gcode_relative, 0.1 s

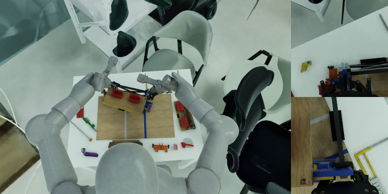R 555 -88 78, 19 43 -88, 92 -39 0, 28. L 620 121 130, 42 -14 -90, -36 -93 -3, 8. Camera 18 -35 1278, 40 -2 -92, -7 -100 -1

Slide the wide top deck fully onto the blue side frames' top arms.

T1 G91 G1 X0.0 Y1.2 Z-0.1 A0.1 B0.0 C0.9 S0.0
T2 G91 G1 X-2.3 Y1.8 Z0.0 A-0.1 B0.0 C0.8 S0.0
